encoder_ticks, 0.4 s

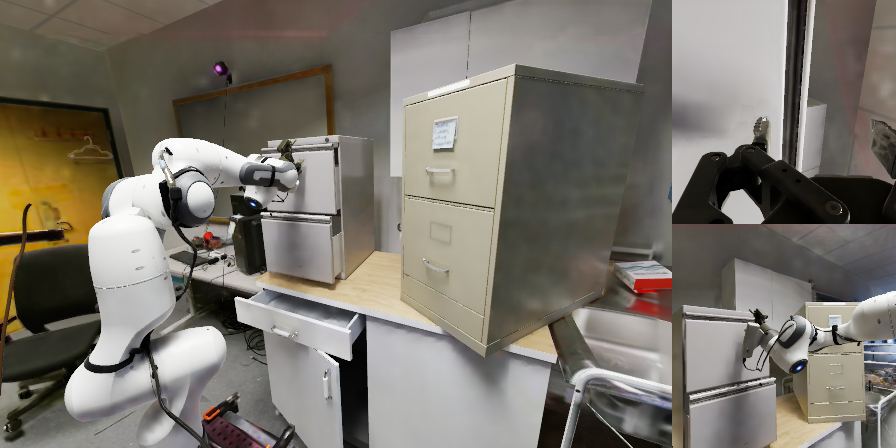R joints 62 3 -44 -94 -163 142 -109, 734 217 630, 86 11 51, -50 -5 86, 81. Camera -168 -551 588, 81 54 -24, 54 -84 -5
2752,2081,1545,976,198,3660,804,81

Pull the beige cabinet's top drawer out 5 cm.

2729,1824,1599,722,259,3567,580,74
